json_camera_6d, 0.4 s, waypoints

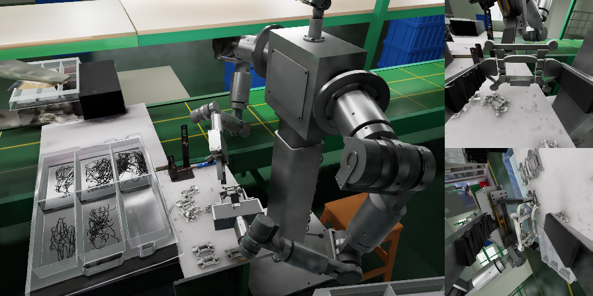R -2 114 1233, 9 92 -38, 18 36 92, 57. L 34 169 1220, -13 -41 90, 99 -14 8, 80. Camera 985, 0 -83 -56
{"right": {"position": [-0.002, 0.114, 1.233], "rotation": [-0.979, 0.155, 0.131, 0.180, 0.360, 0.916], "gripper": 0.057}, "left": {"position": [0.034, 0.169, 1.220], "rotation": [-0.091, -0.902, -0.422, 0.987, -0.138, 0.084], "gripper": 0.080}}

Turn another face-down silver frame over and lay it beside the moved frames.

{"right": {"position": [-0.002, 0.114, 1.233], "rotation": [-0.979, 0.155, 0.132, 0.180, 0.358, 0.916], "gripper": 0.058}, "left": {"position": [0.071, 0.213, 1.277], "rotation": [-0.149, -0.979, 0.139, 0.977, -0.167, -0.135], "gripper": 0.067}}
